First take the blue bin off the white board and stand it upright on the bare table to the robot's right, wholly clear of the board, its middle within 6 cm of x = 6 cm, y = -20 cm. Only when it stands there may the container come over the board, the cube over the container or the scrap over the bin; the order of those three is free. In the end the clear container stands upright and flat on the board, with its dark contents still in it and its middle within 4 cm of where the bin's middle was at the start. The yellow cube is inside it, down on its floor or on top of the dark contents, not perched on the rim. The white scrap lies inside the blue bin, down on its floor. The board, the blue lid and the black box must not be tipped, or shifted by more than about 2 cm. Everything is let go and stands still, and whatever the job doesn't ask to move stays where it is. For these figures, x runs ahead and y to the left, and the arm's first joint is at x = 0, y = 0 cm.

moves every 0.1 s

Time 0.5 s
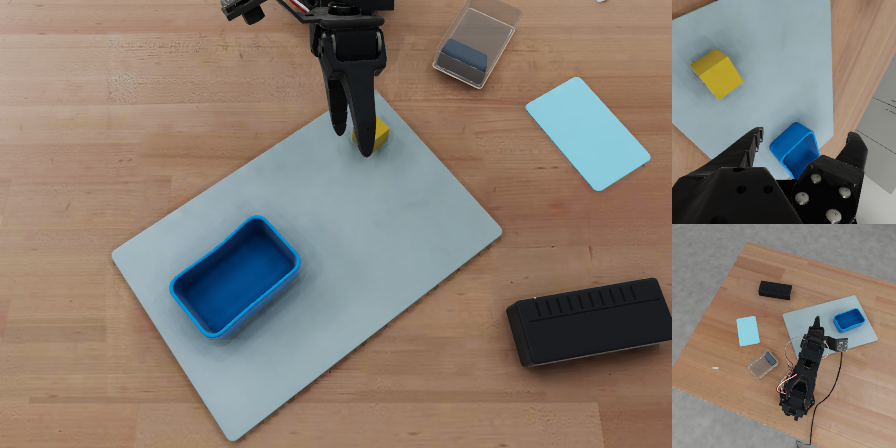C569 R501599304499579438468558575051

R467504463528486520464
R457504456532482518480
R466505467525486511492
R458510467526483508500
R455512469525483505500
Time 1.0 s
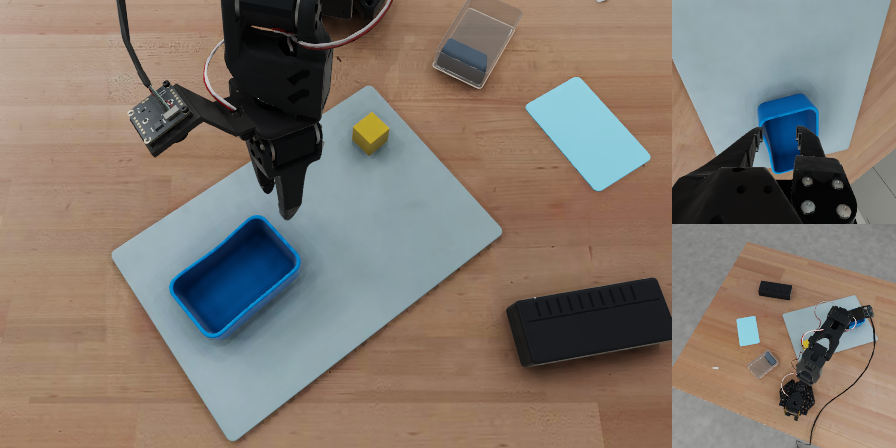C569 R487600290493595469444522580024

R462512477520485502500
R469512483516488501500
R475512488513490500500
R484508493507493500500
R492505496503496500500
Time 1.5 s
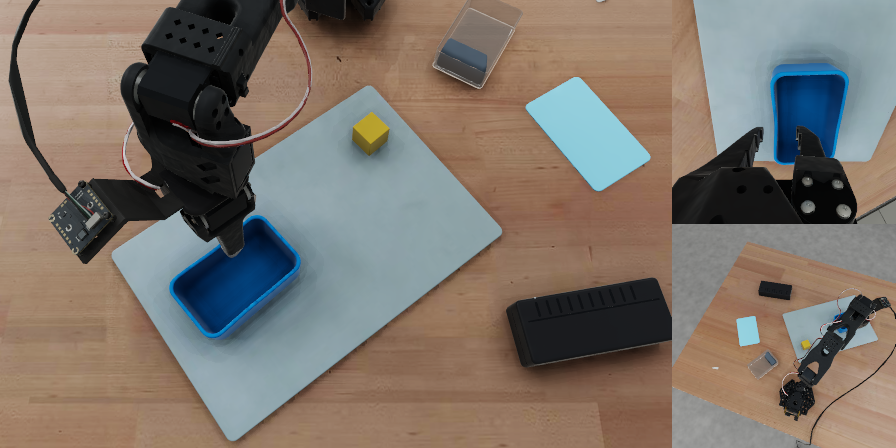C569 R478603285495599486434507574024

R498501498
hold
R501499498
R501500498
R501500498
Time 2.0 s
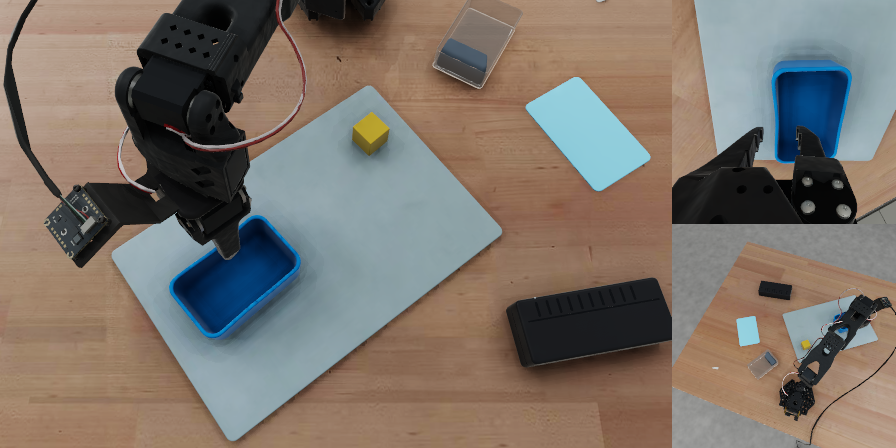C569 R477604284495599486433507574024

R501500499
hold
hold
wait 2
R501502500
R501503500501501499500
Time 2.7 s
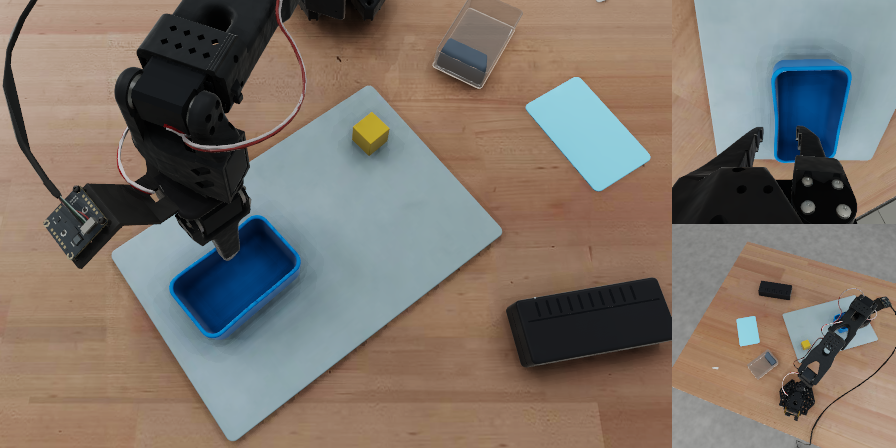C569 R477604284495599486433507574024

R502509500502501499500
R502516500503501499500
R501516499
R500515498
R500510500501501499500
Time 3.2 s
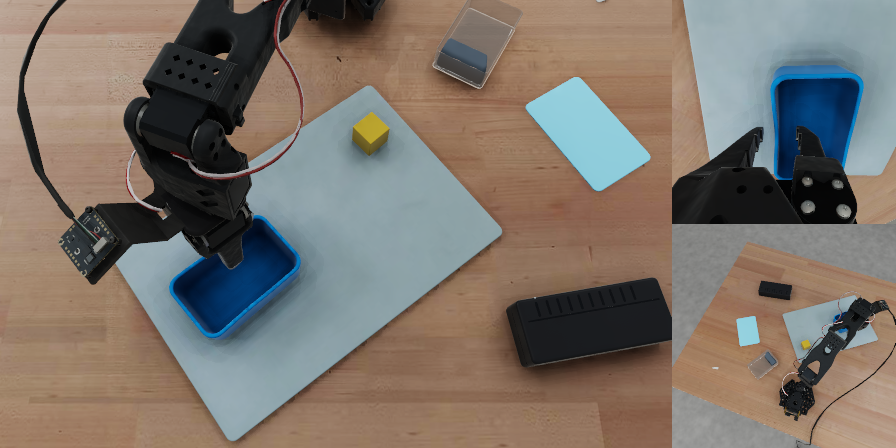C569 R477609284496599489433506574024

R501507501502501499500
R501504501502501499477
R500502501501501499477
R499499499499501500487
hold
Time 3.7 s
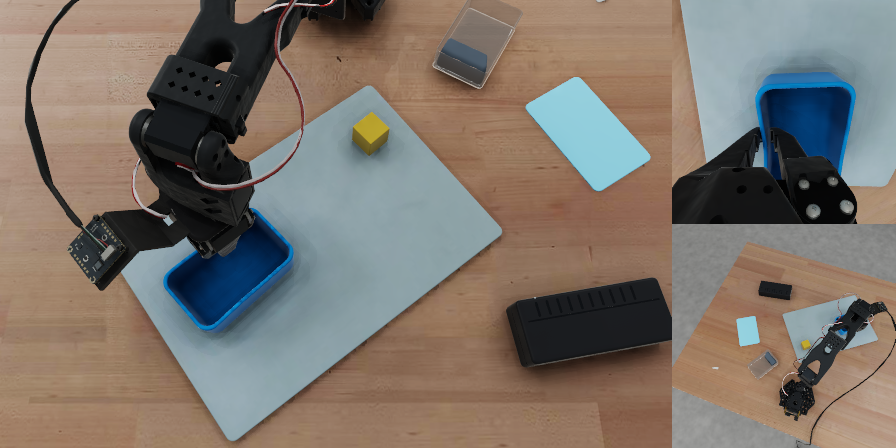C569 R477611284497600491433505574005

hold
hold
hold
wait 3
R500495499499500501497
R500490498497500501496
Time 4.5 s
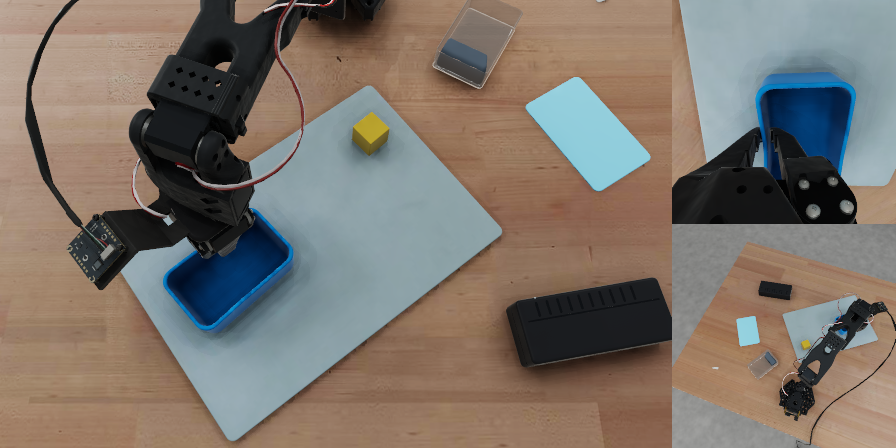C569 R477611284497600491433505574005

R497485502
R493480505498502501497
R481488519500508500497
R469495533501514500497
R462498548501520500496
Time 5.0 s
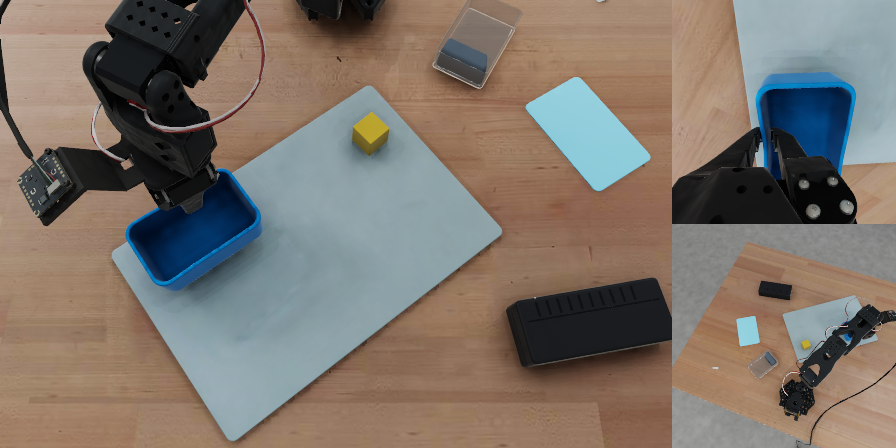C569 R469606294496600492445504584005

R461498556501523500496
R466498560500525500497
R472498560500526501497
R480499558500525501496
R484500558500525501496
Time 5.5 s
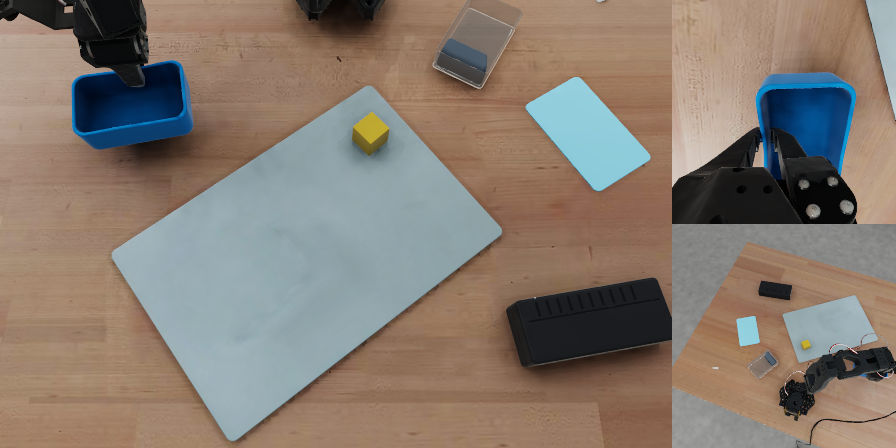C569 R455606324494600496488503599005

R490504554500523500497
R494508549500522501496
R499514535500516500496
R501517522500510499497
R502512510500504499496
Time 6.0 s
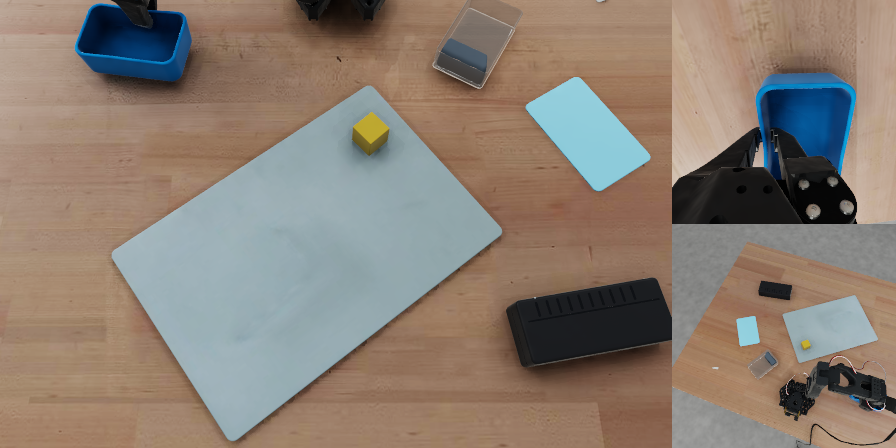C569 R453611342493600498517503598005

R502507504
R499502502500500501514
R498499503500500502513
R499499504500501501511
R500500504
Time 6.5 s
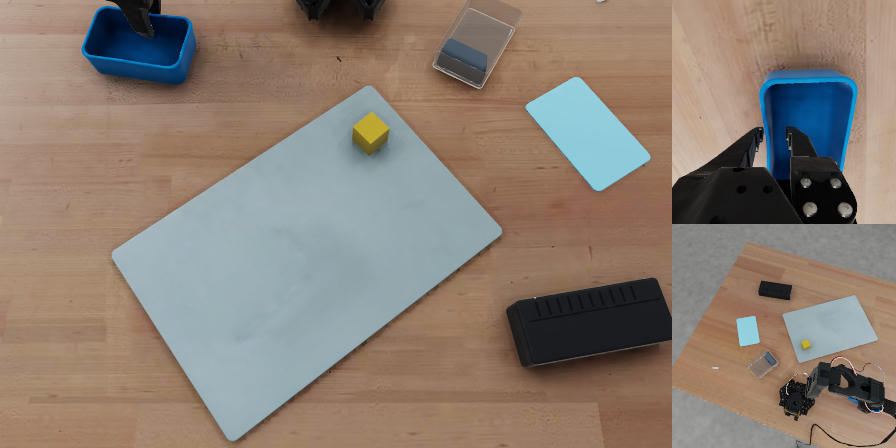C569 R453612343493600498519503598016

R501500503
hold
hold
hold
hold
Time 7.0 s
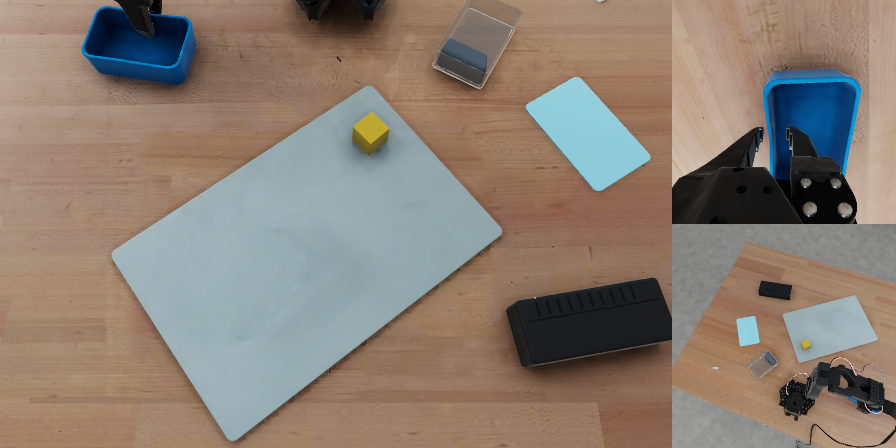C569 R454612343493600498519503598017

hold
hold
hold
R499495500
R498489500500500501500
R499479497
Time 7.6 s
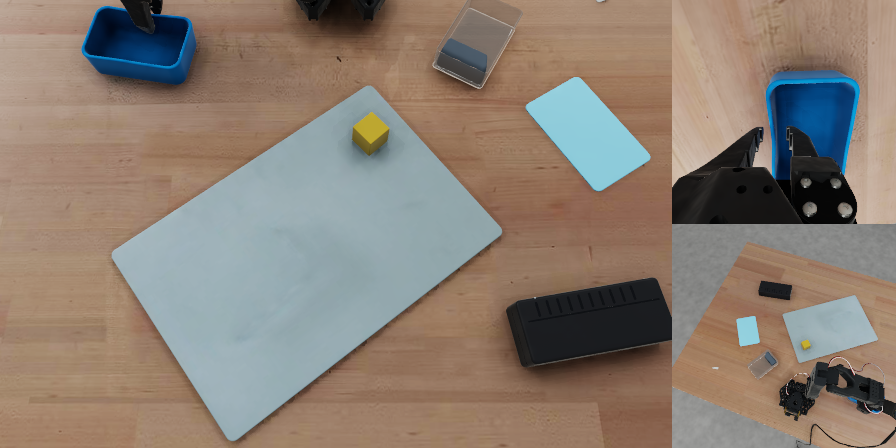C569 R454610343493600498519503598017

R500471495
R505478484499496501500
R511490476500493499500
R524497461500487497506
R533498451500483498506
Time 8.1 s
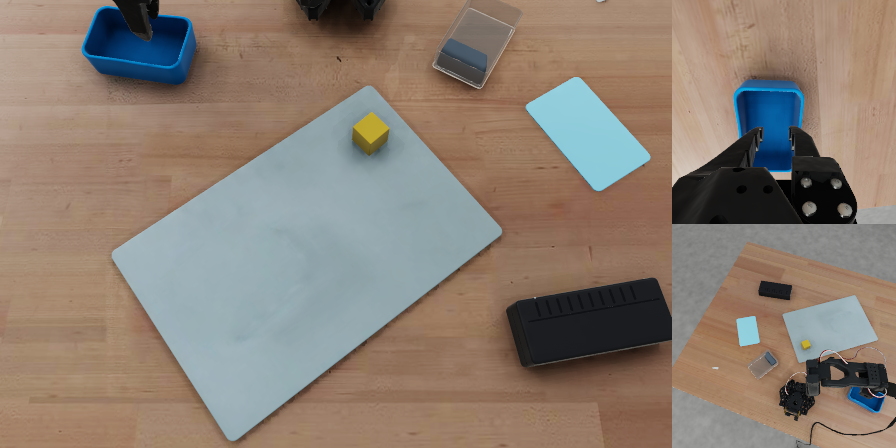C569 R459602332493600496509505600020

R544499452500480498500
R551500458500480497500
R555500468501480498500
R558500475501479498500
R560500486502480498500
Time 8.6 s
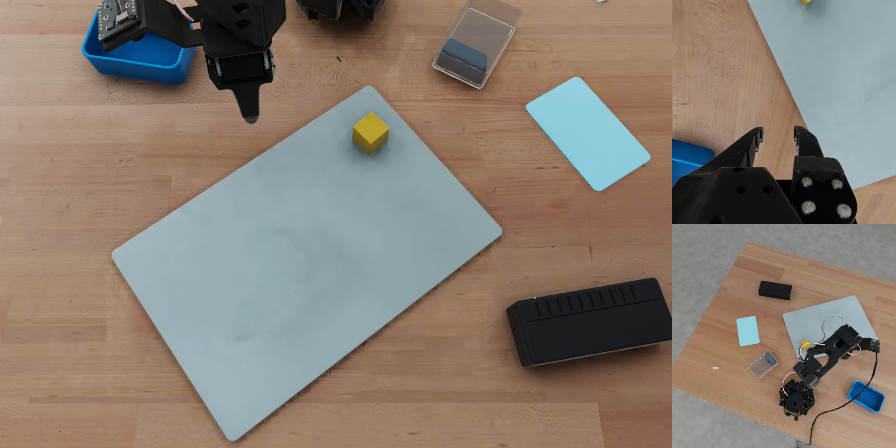C569 R484602313497600494475506597022

R561500494502480498500
R559501504502480499500
R557501511502479499500
R552500520503480500500
R548500526503480500500
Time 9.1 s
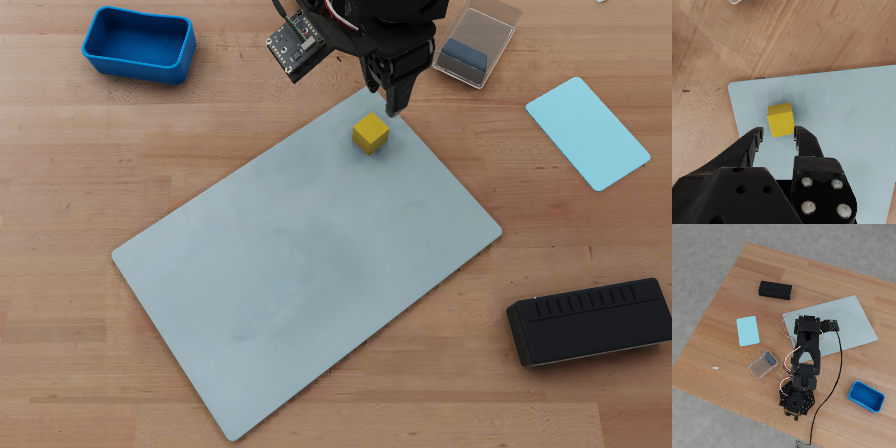C569 R513602317501600495445504583022

R542501532502480500500
R537501537502479501500
R530502540502479501500
R525503542501480501500
R516506539501483501500
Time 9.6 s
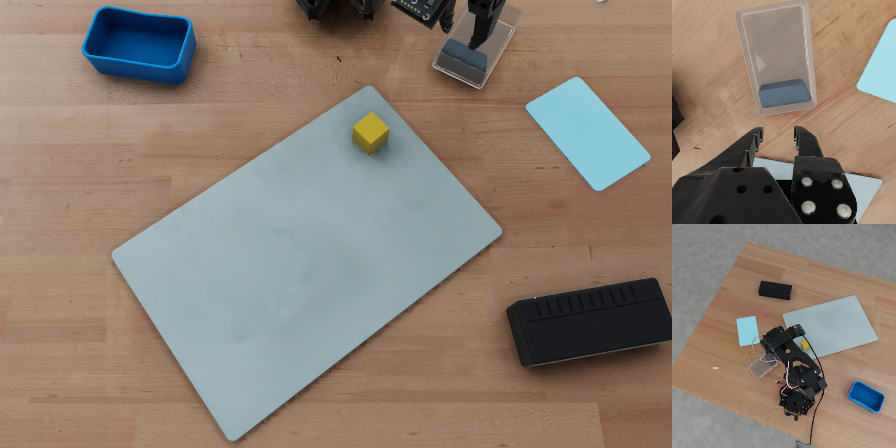C569 R530603335502600498421502561022

R509509535501484501500
R503508523501490501500
R501505512500495501500
R501502505
R501501503
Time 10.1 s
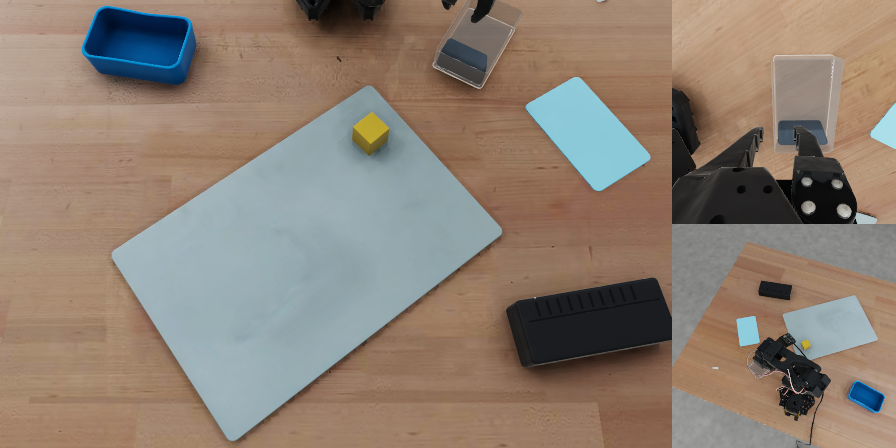C569 R531605343500600499414500551022

R500501502
hold
hold
hold
hold
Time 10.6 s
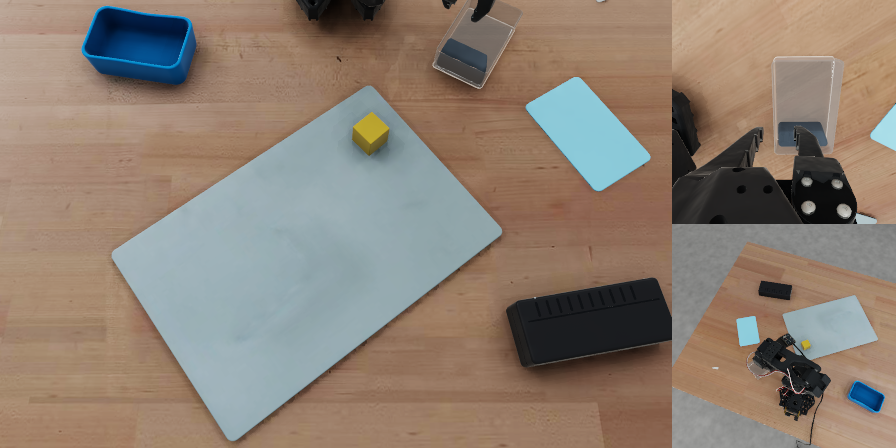C569 R531606343500600499414500551022

hold
hold
R500502501500497501500
R499504501500495501500
R499509501500494501500
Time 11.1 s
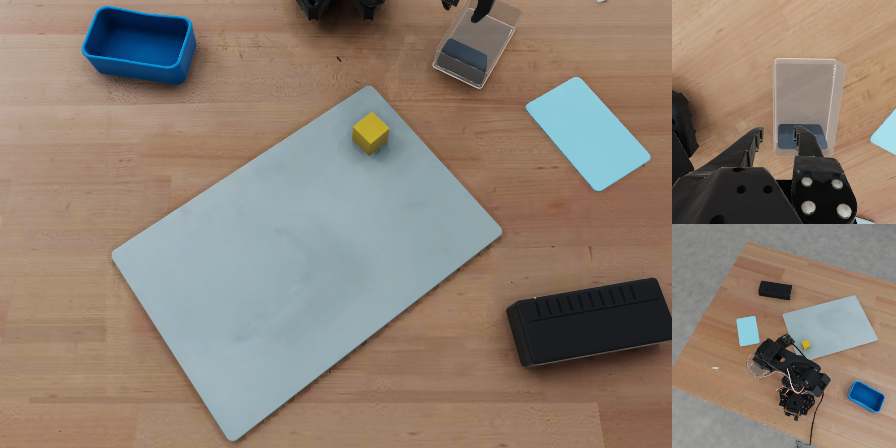C569 R531606343500600499413500549022

R500513501500494501500
R499515501500496501500
R498515500
R498510500
R498505500
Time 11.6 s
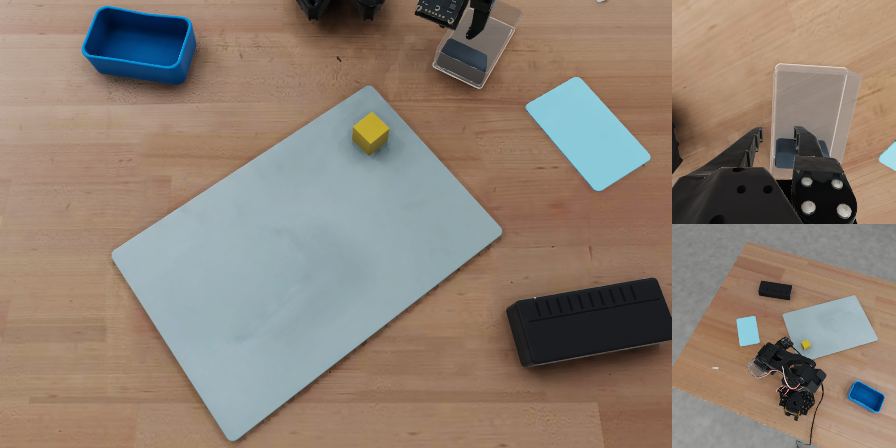C569 R531613343500600499411500545022

R499502500500499501478
R499501500500499501478
R499501500500499501488
hold
hold
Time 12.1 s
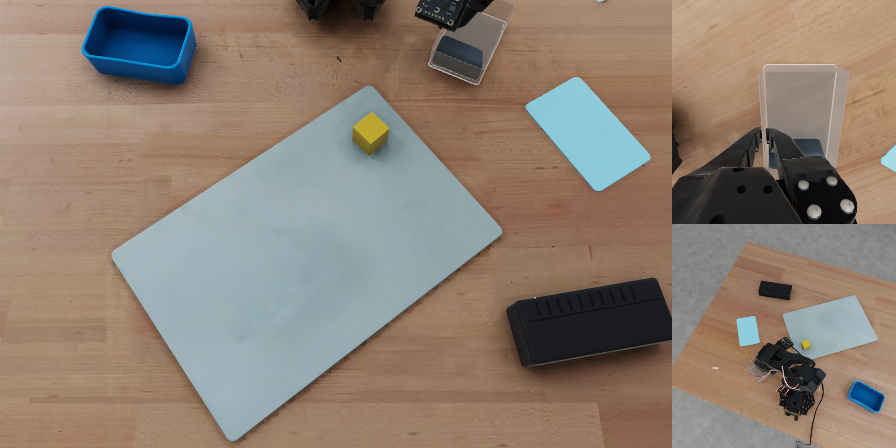C569 R531613343500600499410500544002

hold
hold
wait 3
R501495499500502499500
R502489497500503499500
R504482490499509498500
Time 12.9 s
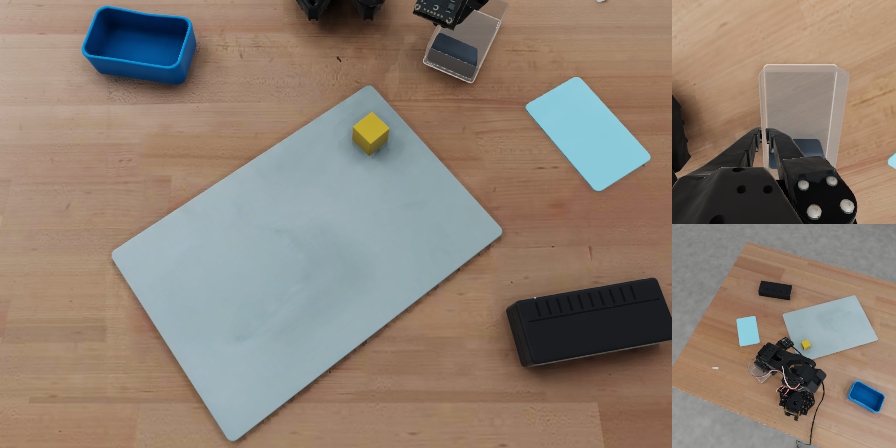C569 R530612344496600500411496545002

R505478484499514498500
R507483474498520496500
R507491467498524495500
R504496474498519496500
R502497485498511497500
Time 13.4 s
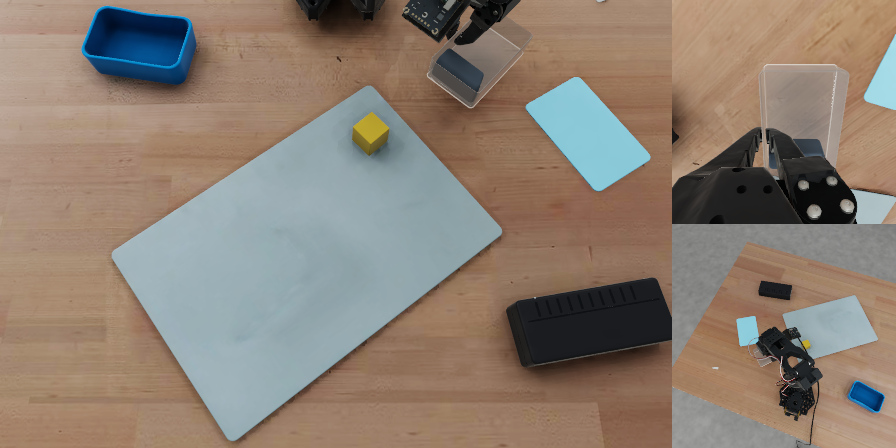C569 R531607334498600501426498567002

R502497492498506497500
R503496495499503498500
R503496496499502498500
R503496497498502498500
R502497497498502498500
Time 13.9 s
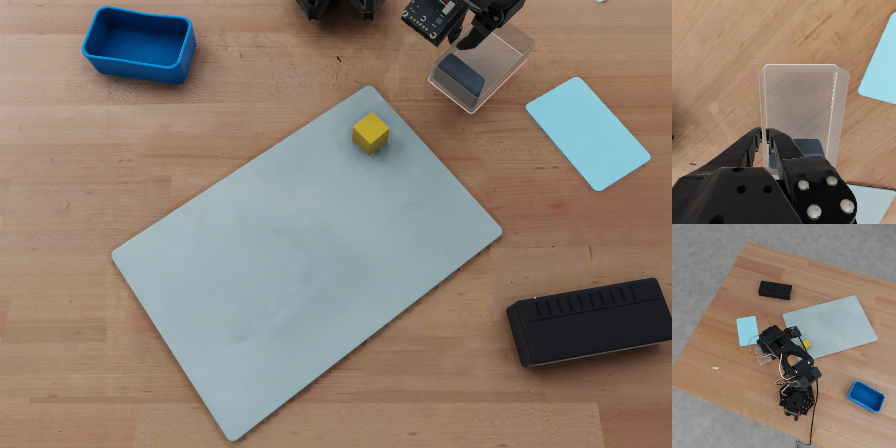C569 R531607332498600500428498569002

R502497497499502498500
R501498498
R501498499
hold
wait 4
R500500497500502499500
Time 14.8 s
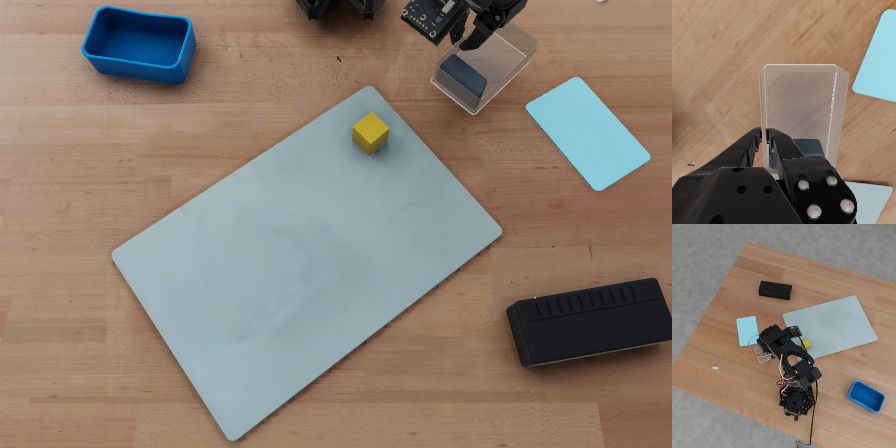C569 R532607332500600499429500571002

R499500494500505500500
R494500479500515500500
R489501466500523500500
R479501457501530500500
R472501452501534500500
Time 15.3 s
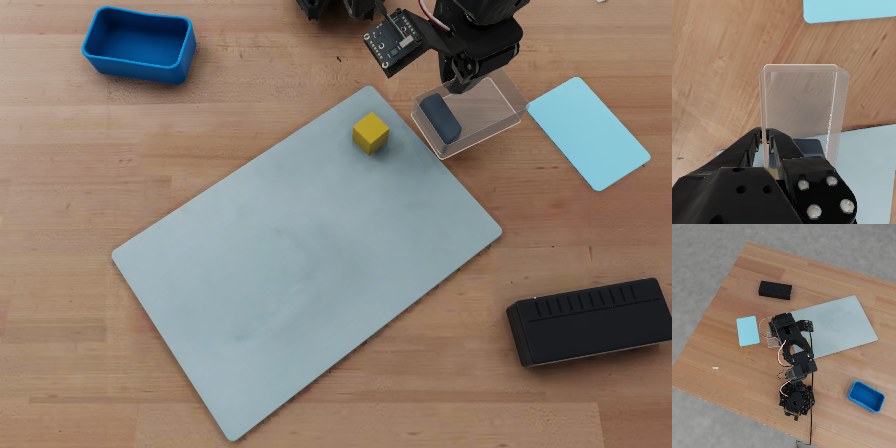C569 R526606316501600498460502592002

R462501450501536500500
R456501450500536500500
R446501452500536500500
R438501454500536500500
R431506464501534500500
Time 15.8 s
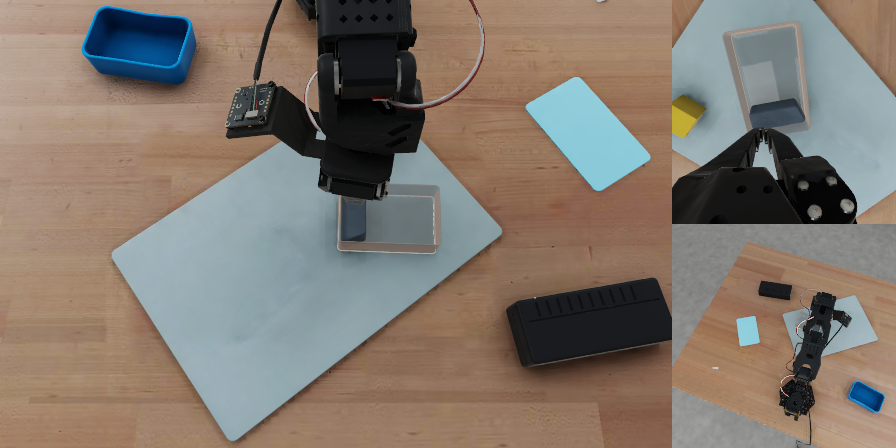C569 R500605290500600494523506597000

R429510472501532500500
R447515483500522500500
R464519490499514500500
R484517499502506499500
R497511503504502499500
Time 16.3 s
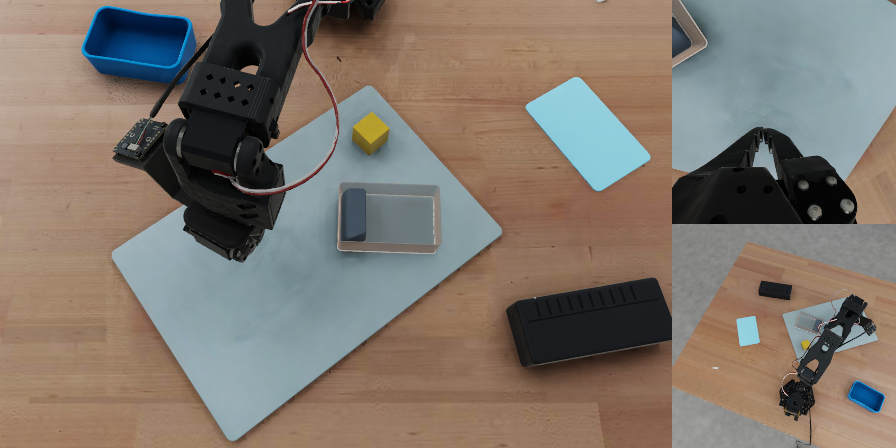C569 R481611283498600492550508586000

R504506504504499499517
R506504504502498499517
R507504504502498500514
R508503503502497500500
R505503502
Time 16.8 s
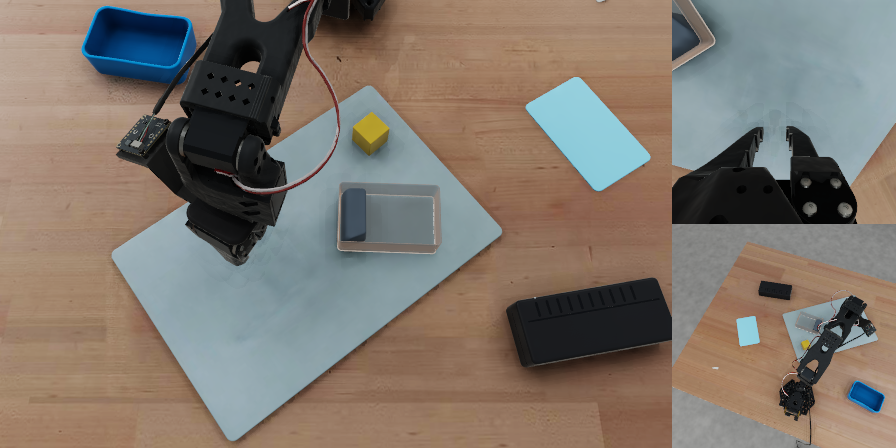C569 R481611284498600494550506586017

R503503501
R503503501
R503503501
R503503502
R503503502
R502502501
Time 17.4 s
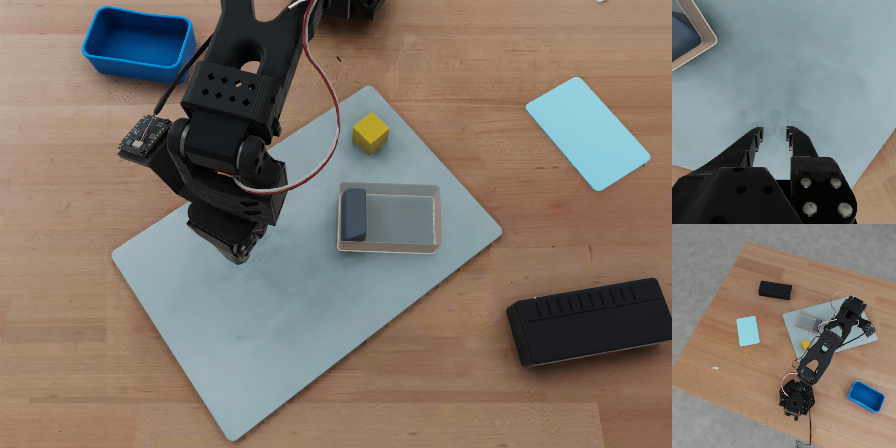C569 R481612285499600495550505586017

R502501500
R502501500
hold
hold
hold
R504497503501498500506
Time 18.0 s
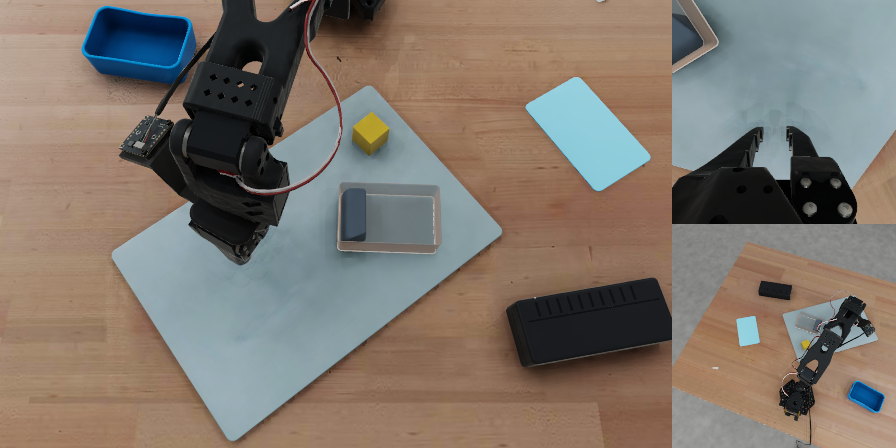C569 R482611285499600496550504587017

R508493504502496500506
R524486507501490500500
R538480510500483500500
R549485519501477500500
R553494525502474500500
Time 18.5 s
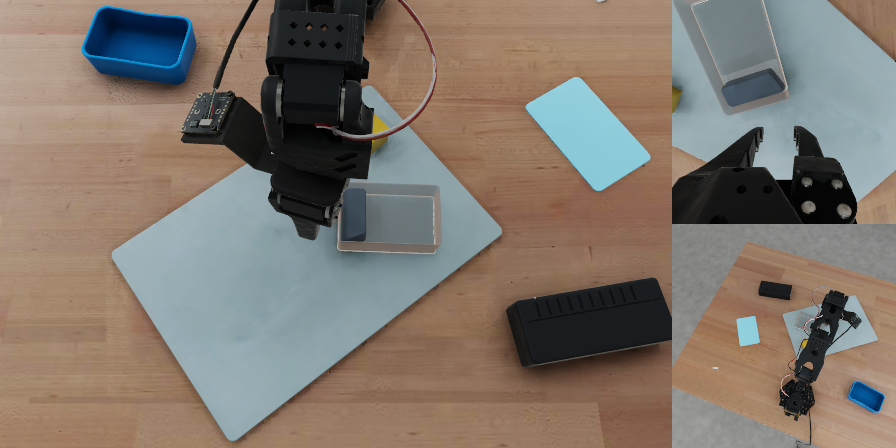C569 R499605291500600498526502597022

R544500525502477500500
R533501521501482500500
R518507514501489500500
R508512507501494500500
R501514504
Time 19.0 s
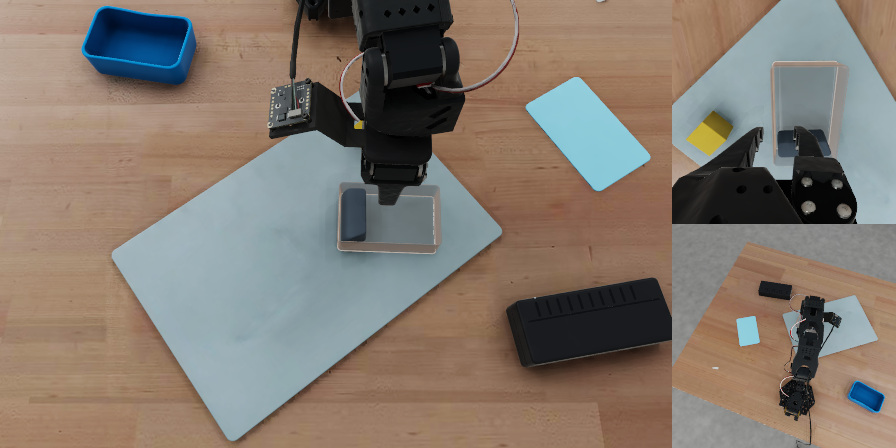C569 R511608298500600498504502600022

R500515502
R500512502
R500507502
R500504501501500500478
R500503501501500500478
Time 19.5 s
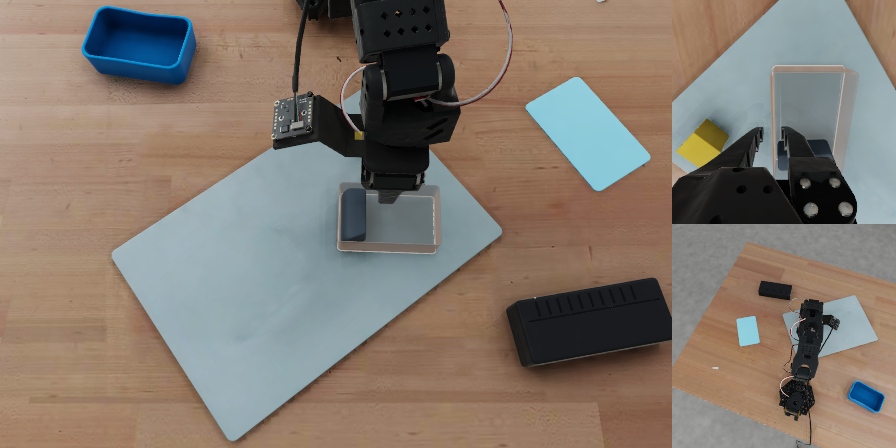C569 R511612298500600499503501600007

R500502501501500500488
R500501502
R500501501
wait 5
R499495500
R499488498499500500499
R492484494499505500499
